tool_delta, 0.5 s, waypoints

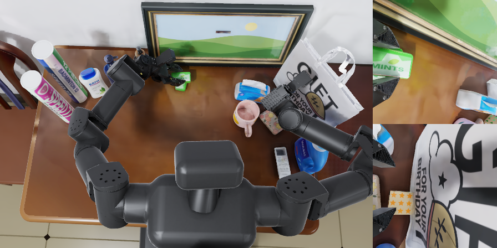R 401 1221 462, 40 87 28, 56 0 -83, 69. L -22 1291 612, 67 72 15, 22 0 -98, 50. Camera 1352, 0 96 29, 100 0 0

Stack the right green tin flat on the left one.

R519510504492504512501 L500500500500500500482
